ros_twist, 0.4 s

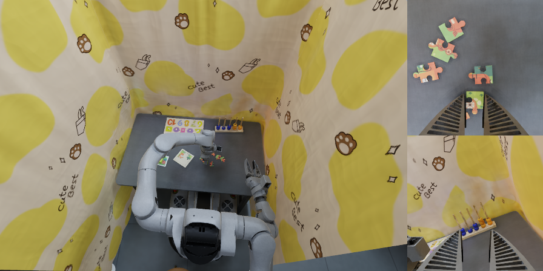R 426 -262 212, 97 16 -17, 7 -91 -41, 47. L 506 7 16, 0 0 -100, -100 4 0, 29. Camera -159 3 1384, 54 2 -84, 8 -100 2

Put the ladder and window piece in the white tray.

right_twist: {linear: {x: 0.000, y: 0.000, z: 0.000}, angular: {x: 0.00, y: 0.00, z: 0.00}}
right_gripper: {position: 0.047}
left_twist: {linear: {x: 0.001, y: -0.001, z: -0.001}, angular: {x: 0.01, y: -0.01, z: 0.01}}
left_gripper: {position: 0.021}
